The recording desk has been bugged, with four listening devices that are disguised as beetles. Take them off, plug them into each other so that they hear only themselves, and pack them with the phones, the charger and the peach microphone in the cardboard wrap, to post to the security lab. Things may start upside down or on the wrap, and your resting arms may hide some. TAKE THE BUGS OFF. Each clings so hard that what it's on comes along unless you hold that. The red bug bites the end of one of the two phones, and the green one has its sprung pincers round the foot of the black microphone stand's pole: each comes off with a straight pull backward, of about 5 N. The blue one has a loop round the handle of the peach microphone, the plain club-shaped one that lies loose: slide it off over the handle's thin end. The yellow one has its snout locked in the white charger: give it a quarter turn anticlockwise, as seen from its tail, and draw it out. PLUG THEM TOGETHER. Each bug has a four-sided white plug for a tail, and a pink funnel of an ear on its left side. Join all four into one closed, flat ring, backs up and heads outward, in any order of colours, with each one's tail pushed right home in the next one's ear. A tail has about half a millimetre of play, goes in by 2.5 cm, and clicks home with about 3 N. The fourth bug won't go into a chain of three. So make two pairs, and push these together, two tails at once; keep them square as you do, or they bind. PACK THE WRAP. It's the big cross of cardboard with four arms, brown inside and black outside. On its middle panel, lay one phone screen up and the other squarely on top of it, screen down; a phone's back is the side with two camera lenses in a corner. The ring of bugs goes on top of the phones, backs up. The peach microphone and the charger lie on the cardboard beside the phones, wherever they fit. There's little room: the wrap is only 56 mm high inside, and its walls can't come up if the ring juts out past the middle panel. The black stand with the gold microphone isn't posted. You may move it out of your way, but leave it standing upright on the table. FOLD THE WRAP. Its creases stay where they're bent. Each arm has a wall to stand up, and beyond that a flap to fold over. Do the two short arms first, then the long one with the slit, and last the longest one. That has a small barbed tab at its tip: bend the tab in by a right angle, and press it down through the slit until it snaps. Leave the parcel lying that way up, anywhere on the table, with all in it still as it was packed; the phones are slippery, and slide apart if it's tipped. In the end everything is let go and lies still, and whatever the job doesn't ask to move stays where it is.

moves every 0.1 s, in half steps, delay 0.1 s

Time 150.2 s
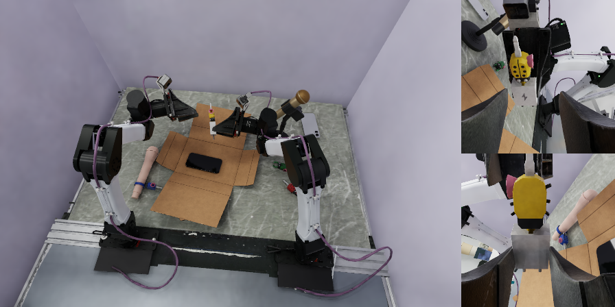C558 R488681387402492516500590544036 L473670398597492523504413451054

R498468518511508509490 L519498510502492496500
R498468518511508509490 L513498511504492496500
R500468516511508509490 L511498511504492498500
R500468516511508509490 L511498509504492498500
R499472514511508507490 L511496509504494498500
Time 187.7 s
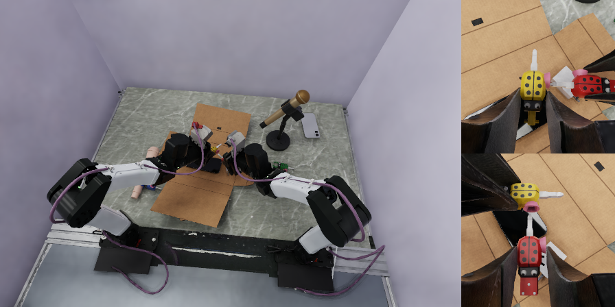C558 R499705368435540565570499571031 L487703377564538566574492433026

L498516496
L498516496
L498516496
L498516496
L498512496
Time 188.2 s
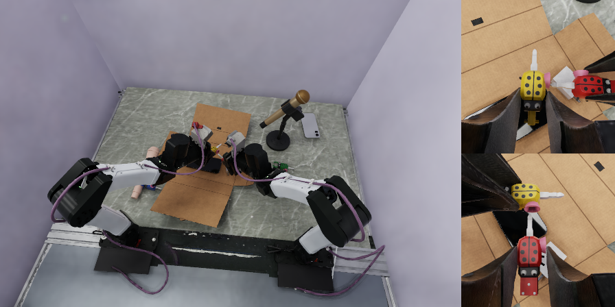C558 R499705368435540565570499571031 L487703377564538566574492433026

L498508496
L498506496
L498504498
hold
hold
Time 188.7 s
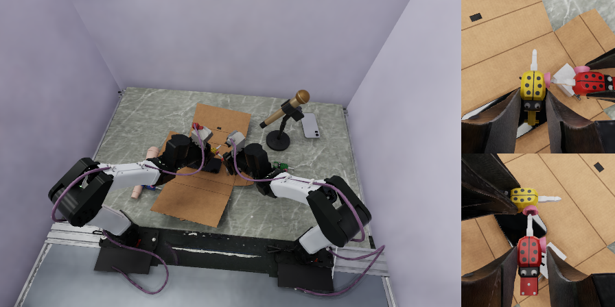C558 R499705369435540565570499571031 L487704376564539566574492433026

hold
L502500498
L504500496
L505500493
L505500493
L507498491
L509498491
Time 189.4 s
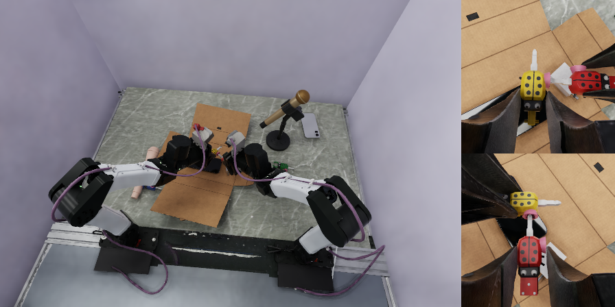C558 R499705369435540565570499571031 L488705376564539566574492433026

L513498487
L513498487
L513496487
L513496487
L509496491
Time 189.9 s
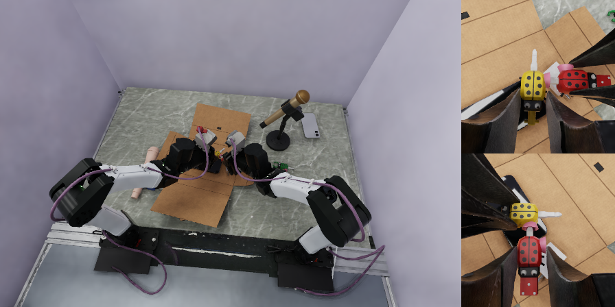C558 R499705369435540565570499571031 L490705373564540566573492433026

L509496489
L511496487
L513496487
L513496487
L513496487498506498490
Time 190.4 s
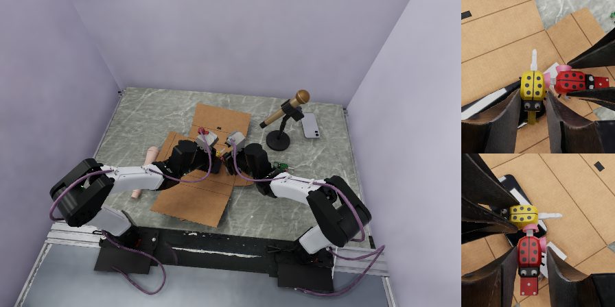C558 R499705369435540565570499571031 L491705372562539568576494435026

L513496487498506496490
L513496487498506496490
L513496487498506496490
L513496487498506498490
L513496487498508498490
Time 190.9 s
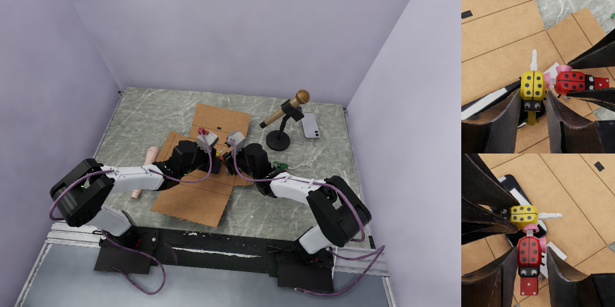C558 R499705369435540565570499571031 L491705372561539569576494436026

L511496489498506498490
L509496491498506498490
L504496496
L504496498
L504496496
L504496496
L504496498
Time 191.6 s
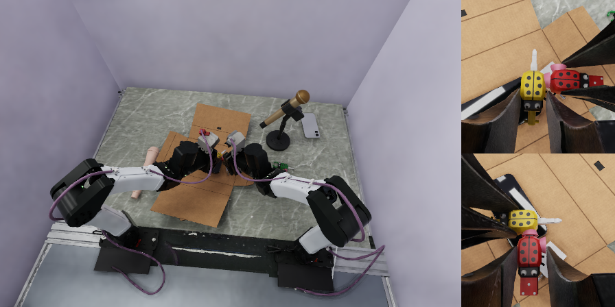C558 R499705368435540565570499571031 L492705371562540567575493434026

L504494498
L504494498
L504494500
R500496502 L506494499
R500496502 L506494499
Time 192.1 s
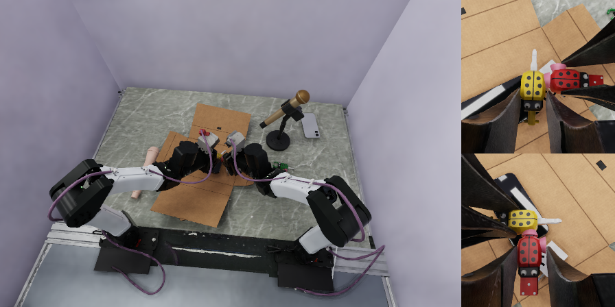C558 R499705368435540564570500572031 L492705371562541567575493434026

R500496502 L506494499
R500496502 L506494499502502498514
R500496502 L506494499502502498510
R500496502 L506494499502502498509
L499494508
L499494508
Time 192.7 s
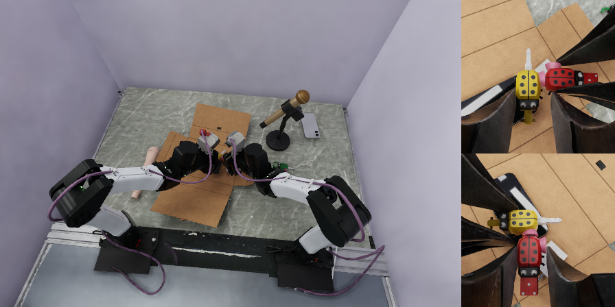C558 R499705368435540564570499571031 L493705370564541565573492432036

L499496508
L494494505
L492492501
L485488493
L479484488
L470482477
R504506500 L465484467
R508512499496504496490 L462486459
R510514499495504494490 L458498458
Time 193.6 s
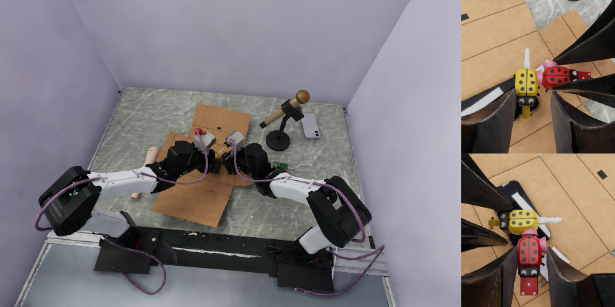C558 R498703368433537564569499572031 L491698367566536566573492432036

R528518475493496495490 L452530476493492511500
R548522453493490495490 L453554490490488517500
R566526432494484497490 L458566500488486519500
R556528436493484495490 L460566504490484519500
R552534433491478495490 L462560506492484519500
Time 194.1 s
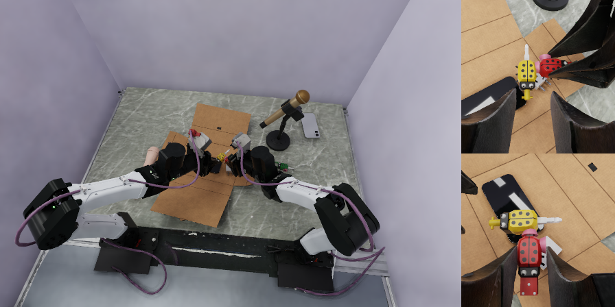C558 R504702366434536566570498572031 L490692362571532563569489428036

R552542429489474493490 L463558508494484517500
R568554415487470491490 L465550509494486517500
R553548425487474493490 L473534513497488512500
R549546425487468495490 L485516511501492508500
R551554421487462495490 L491504511502494504500
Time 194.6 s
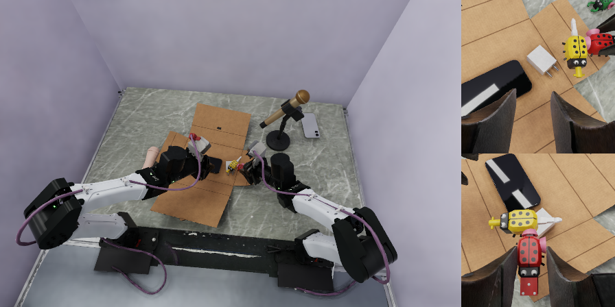C558 R515703358429535561564497576031 L487699361566539564572491431036

R568566413483458494490 L495500507
R549560419483464494490 L498498504
R541556418484456496490
R542562414484448498490
R554566413482448498490
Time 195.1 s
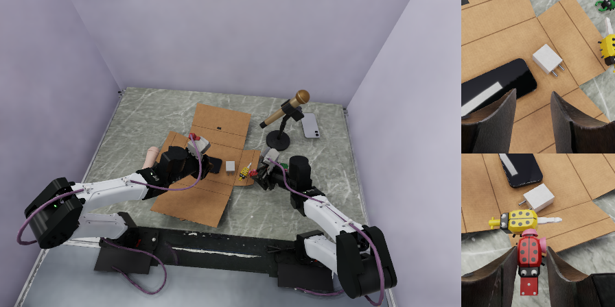C558 R527706353423537552554494584031 L486700362564540566574492433036

R555568425480442500490
R540558432480432506490
R515534444485442511490
R500524454487448515490
R484512455490454519490
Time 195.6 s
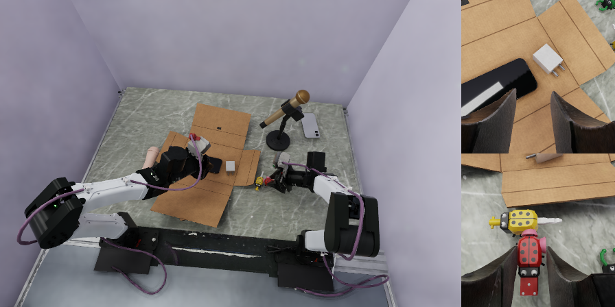C558 R541718351417547531533497594031 L486700362564540566574493433036

R479498468490464521490
R481508468488478521490
R480510454486486521490
R478512456484492522490
R478514460482494522490
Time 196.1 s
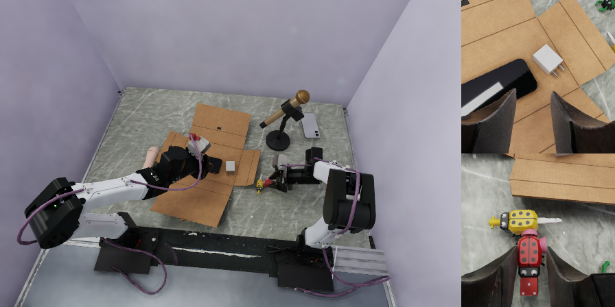C558 R542722352414548517517494598031 L486700362564540566574493433036

R478510462482496522490
R481508464484498522490
R481508464484498522490
R478510462484498522490
R478510458482498522490
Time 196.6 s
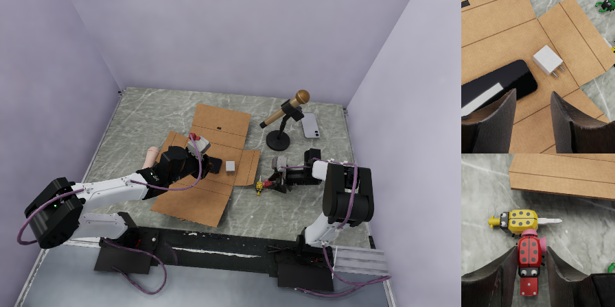C558 R542725352414548516515494599031 L486700363564539566574493433036

R480504458482498522490
R482504454480500520490
R481504452480500518490
R481504452478500518490
R483504451478500518490
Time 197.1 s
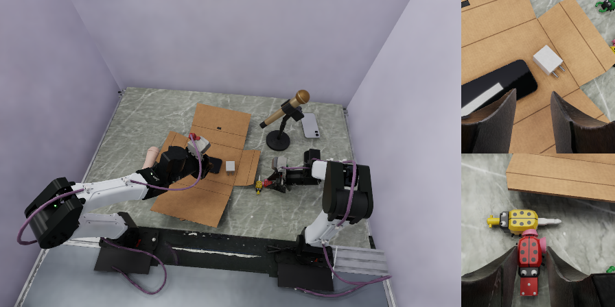C558 R541726353413546516514493599031 L486700363564539566574493433036

R483504451477500516490
R484502455477500516490
R488500463481500512490
R492500475487500507490
R497498484492500505490
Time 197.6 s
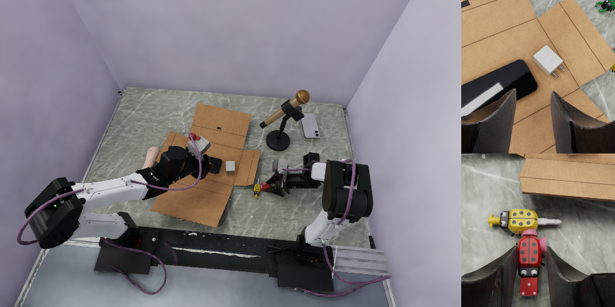C558 R540726349410541514515500599031 L486700363564539566574493433036

R497498492
hold
R500498504
R500498504
R500498504
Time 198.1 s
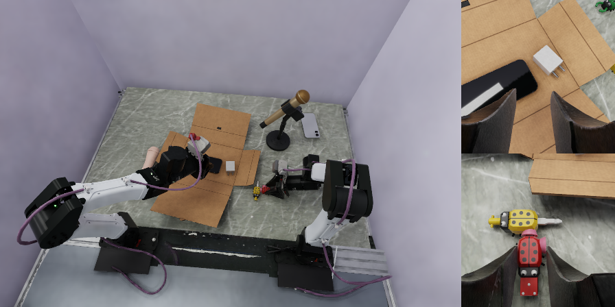C558 R539726347409541512515503599031 L486700363564539566574493433036

R500498504
R500498504
R500498504
R500498504
R500498504
hold
R500498502500500500518
R500498502500500500518
R500498502500500500517
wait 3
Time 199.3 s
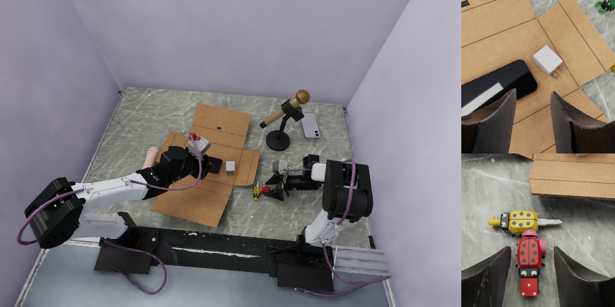C558 R539726347409540512515503599047 L486700363564539566574492433036

hold
R502494504
R504490504
R508482503
R512472503
R518456504
R522444500
R522440498
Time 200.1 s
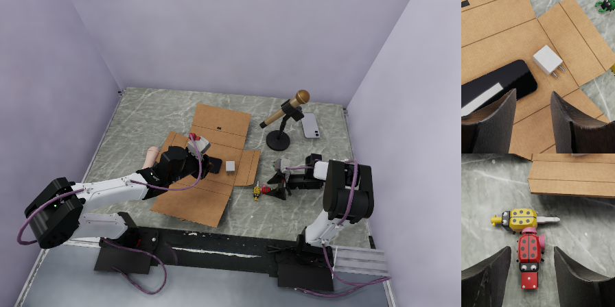C558 R541723347409540513516504599047 L486700363564539566574492433036

R522444494
R530456499498502498500
R541466508496506498500
R560470520496514496500
R571474529496518496500
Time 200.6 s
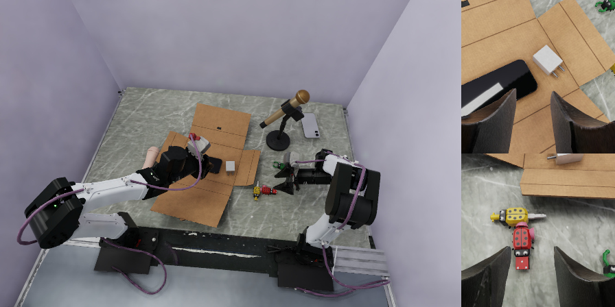C558 R548714350410539517519501598047 L486700363564539566574492433036

R571482528494518497500
R569486530491518495540
R569486532491518495540
R572486537489522495529
R555494525489516495500
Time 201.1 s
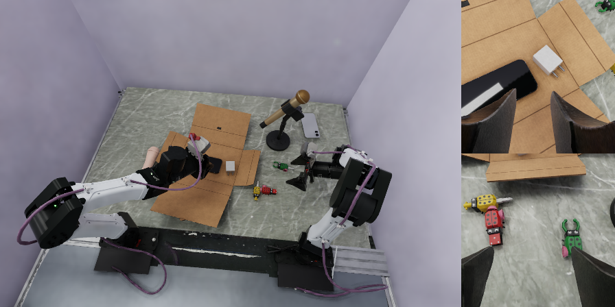C558 R562709359413539531534500594086 L486700363564539566574492433036

R553498529487518495500
R554498535486522495500
R569496548486528495500
R558500541487524495500
R559502549489528493500
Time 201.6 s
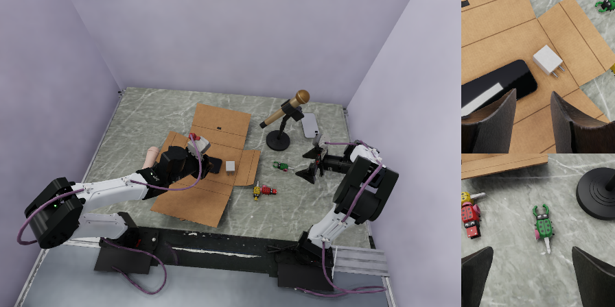C558 R572706366418539542546502589087 L486700363564539566574492433036

R559506555489530493500
R566504564489534493500
R578502577491540491500
R580504587491544491500
R572508580491542491500
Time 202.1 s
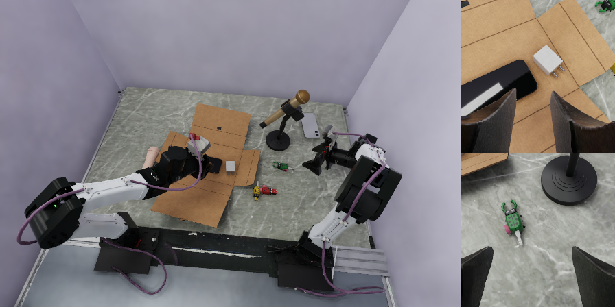C558 R581705375426541554561505579087 L486700363564539566574492433036

R572508588493544489500
R575506593495548488500
R569504588495544488500
R567502596497546488500
R568500602497550488500
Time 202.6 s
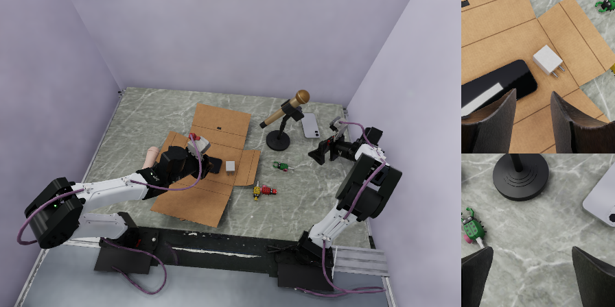C558 R591707386440545566577508563087 L486700363564539566574492433036

R559498593501544488500
R554500599501548488500
R552500606501552488500
R547496594503546488500
R540500603505550487500
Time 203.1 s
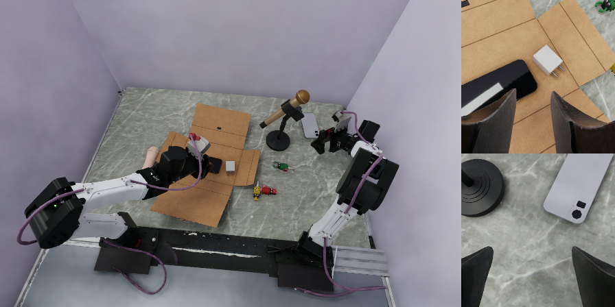C558 R598711399457550575589509545087 L486700363564539566574492433036

R536502603505554486500
R533498595507548487500
R525498592509546487500
R524494584509544487500
R524490582511544487500
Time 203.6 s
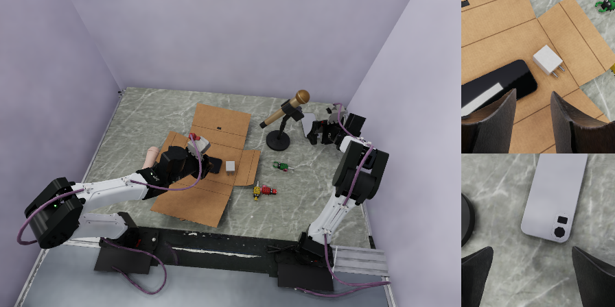C558 R598716410474555579596508526087 L486700363564539566574492433036

R523484572513538487500
R518482563513532489500
R517480557513530491500
R517478555515528491500
R515478555515524491500
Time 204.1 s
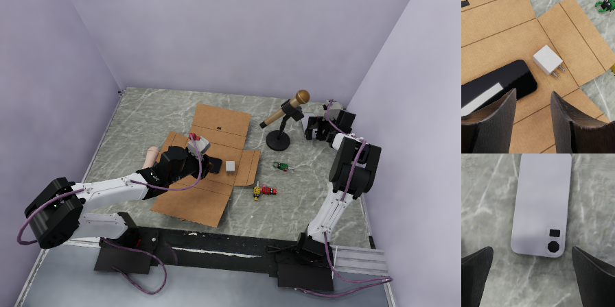C558 R598720417487557581599506513087 L486700363564539566574492433036

R511478551515522491500
R512474547515520491500
R512474547515520491500
R510472547515520491500
R510472547515518491500
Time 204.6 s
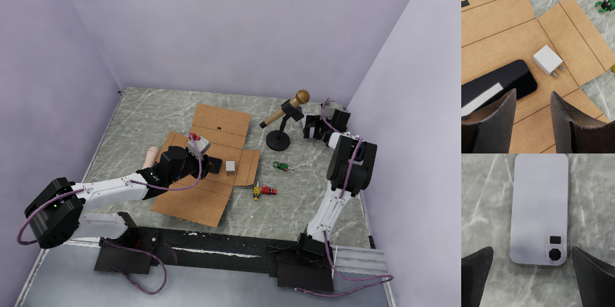C558 R598722419492558581600505507087 L486700363564539566574492433036

R510470543515516491500
R514468539515514491500
R515466537515514493500
R515466535515512493500
R513468535515512493500
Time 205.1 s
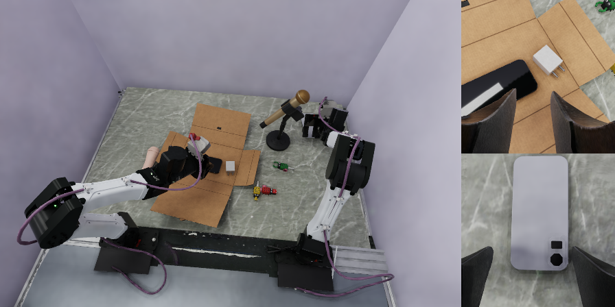C558 R597722421494558581600504505087 L486700363564539566574492433036

R511472531515510493500
R508478523511508493500
R507486513508506495500
R507492505
R506498501
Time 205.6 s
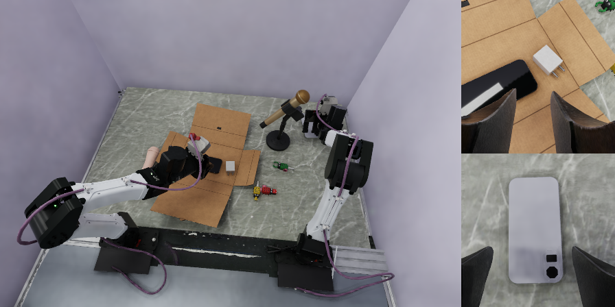C558 R598718425500553585600500500087 L486700363564539566574492433036

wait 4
R498502498
hold
R498502498
hold
hold
hold
R497514508504494500500
R496526520508488497500
R496526520508488497500
R492524525508488497500
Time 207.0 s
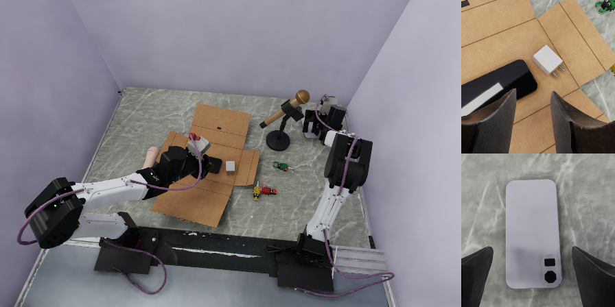C558 R599721426500552585600500500087 L486700363564539566574492433036

R494510527508492497500
R495496531512492497500
R497496528510494497500
R496500520508494497500
R496504518506494497500
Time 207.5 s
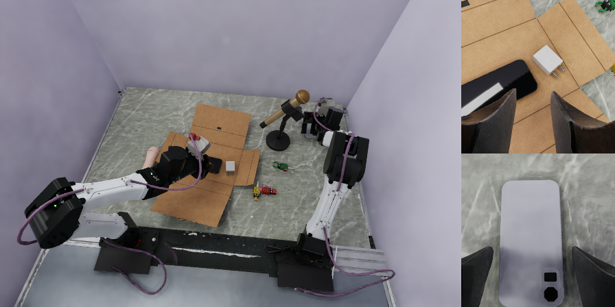C558 R599726430498552586600500502087 L486700363564539566574492433036

R496502516506494497500
R494502519506494497500
R494502519506494497500
R494498517506496497500
R491496511506494497500
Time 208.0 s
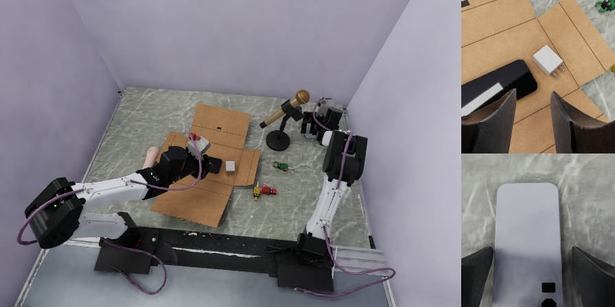C558 R600728432498551586600500502087 L486700363564539566574492433036

R491494507504494498500
R491494507504496498500
R491494507504496498500
R490496505504496498500
R492496505504496498500
R496496502
hold
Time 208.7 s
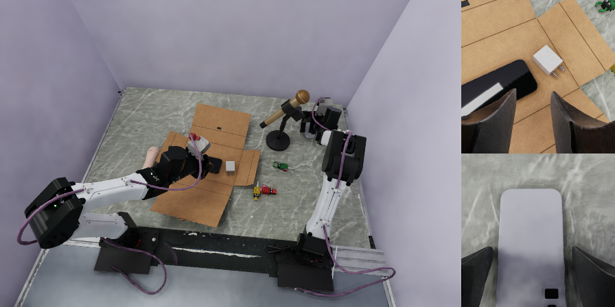C558 R599727433498550587600499503087 L486700363564539566574492433036

hold
R500504498
R500504496
R500506496
R500506496
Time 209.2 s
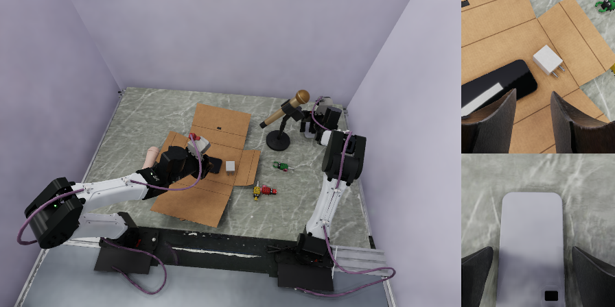C558 R598727434497549587600498504087 L486700363564539566574492433036

R502506496
R502506496
R500506496
R499508494500500502500
R499510492504500502500
R499510492
R497510492
R498504496
hold
R500504496
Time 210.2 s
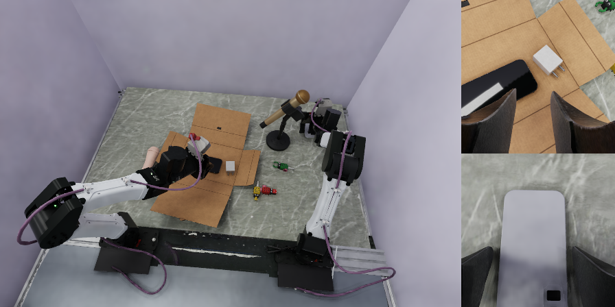C558 R598728433496547588600498505087 L486700363564539566574492433036

R500502496
R500500498
hold
hold
R500500500498500502460
R498500500498500502460
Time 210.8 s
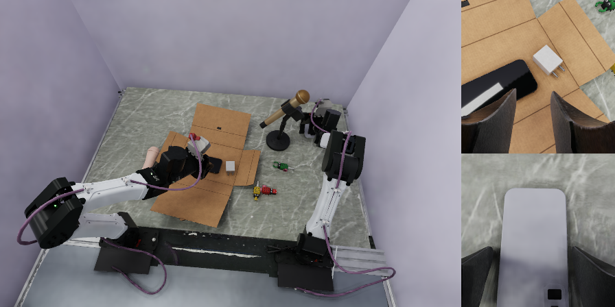C558 R598728433496547588600498505082 L486700362564539566574492433036

R498500500498500502460
R500500500498500500460
R500500500498500500460
R500500500500500500460
R500486500 L470494501499494494522
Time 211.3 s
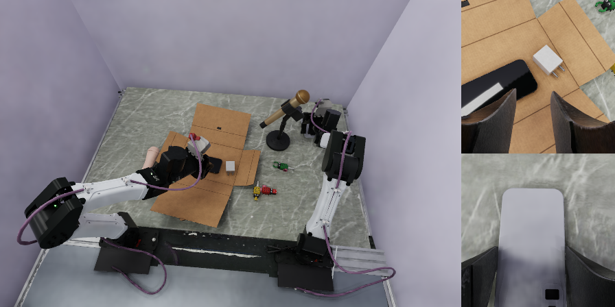C558 R598728433496547588600499505072 L486700362564539566574492433036

R500472500 L440488504501486490522
R500462500 L416484502501482486517
R500448498 L410484500500480484500
R500436496 L413492498499482484500
R502424496 L411510498493482489500
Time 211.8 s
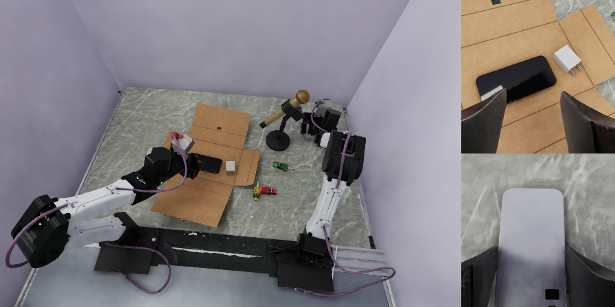C558 R597728432496548588600499505072 L473697364559534574580489441057

R505422487504498500490 L413524496489484491500
R508422479506496499490 L415528496489484491500
R514420473510496497490 L419532494487486493500
R522418452514494497490 L421536491487488493500
R528416435516492495490 L423534491485488493500
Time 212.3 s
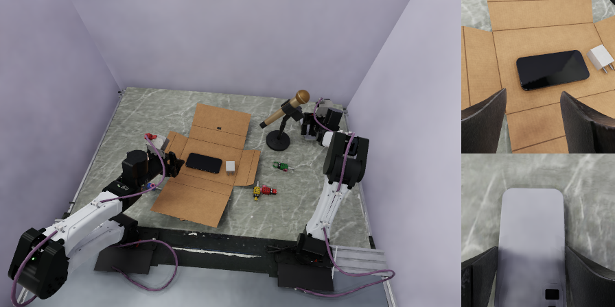C558 R596726427493553584600503507072 L453699366548532582588483455057

R529414427515488493490 L425538491486490495500
R527410427519486490490 L429540491486492495500
R521410428519482490490 L431540490486492495500
R517416422519480490490 L433544488484494496500
R511428447517482490490 L461534488488500497500
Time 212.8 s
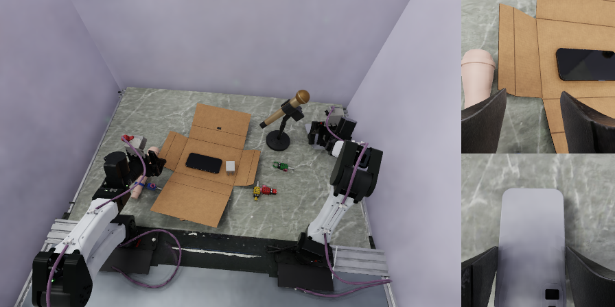C558 R600720410489553584599505510072 L435704367536535587593477471057

R509434443515482491490 L469534489488502497500
R504440437515480491490 L471536489486504497500
R500444418511478491490 L455540490484498496500
R504446435511482491490 L467532491488500497500
R500444438513480491490 L479524492490504497500
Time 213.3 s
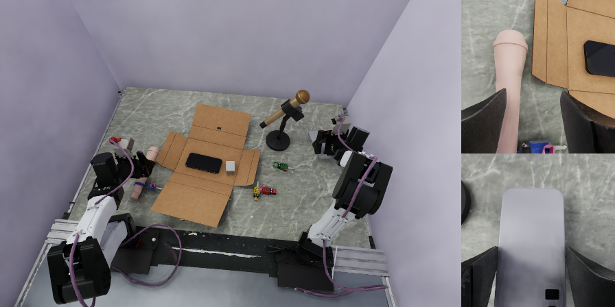C558 R601715396483552584598505517072 L423710367529542586594472481057

R492448434513478491490 L485516493494506497500
R486456415509476493490 L478516496494502497500
R489460431509480493490 L484512498494502497500
R484458433511476493490 L494504499
R475462430509474493490 L498496502500506498500
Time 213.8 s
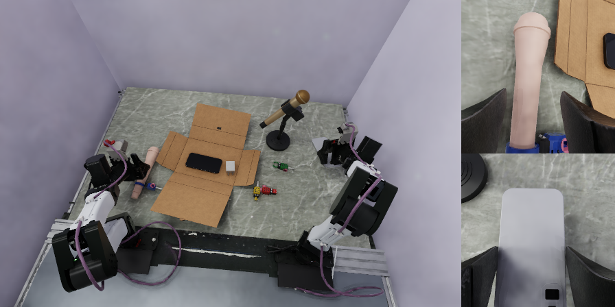C558 R601709383478550584597503524072 L418715366528547584594469487057

R468468413508470495490 L496496502
R471470428508476495490 L498494502
R461470429508472495490 L500490504
R449476428506468497490 L505486506504506502500
R440480415504466500490 L505486506504506500500
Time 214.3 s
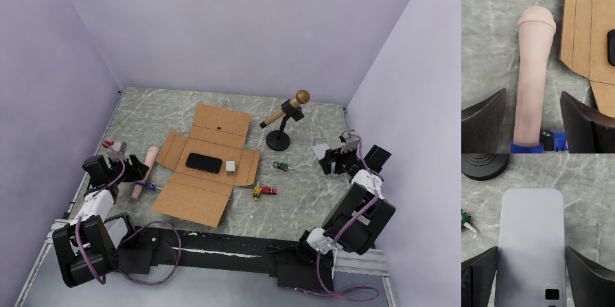C558 R598705371470550582594501534072 L417716365528548583594467487057

R449482430506472501490 L505486506504506500500
R438484434506470501490 L505488506504506500500
R424486437506466501490 L503486506
R411488430504464504490 L501488506
R427486445504470504490 L500490504
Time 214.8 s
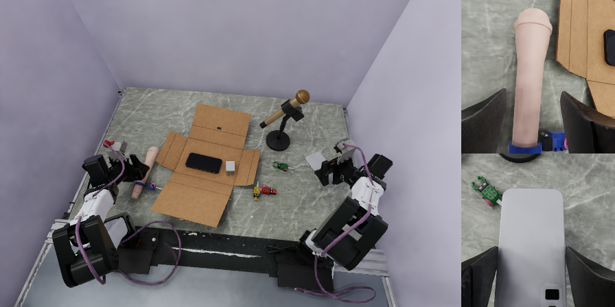C558 R590703359460551576589500546072 L417715365530547583593467485057

R419488449505470506490
R409492452505468506490
R397494447505464506490
R410490458505470508490
R410488462505470508490
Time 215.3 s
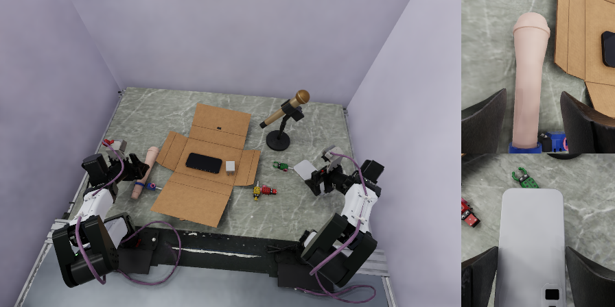C558 R578702350450552570581499559072 L418715366530546583593468484057

R408492462503470510490
R394496458503466508490
R414494464503474510490
R415496472501476510490
R414500478497480510490
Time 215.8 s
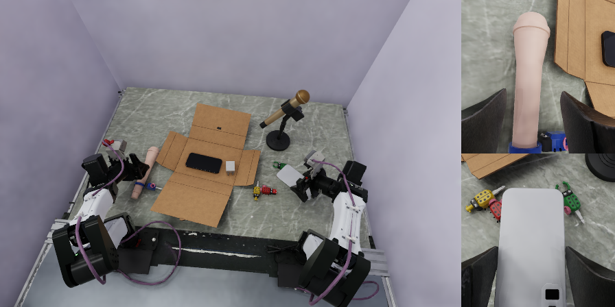C558 R563701345439551561569497572072 L418715366530546583593468484057

R402504481497476510490
R424500487499482506490
R436500502500488502490
R435502514502492502490
R421508517502488500490
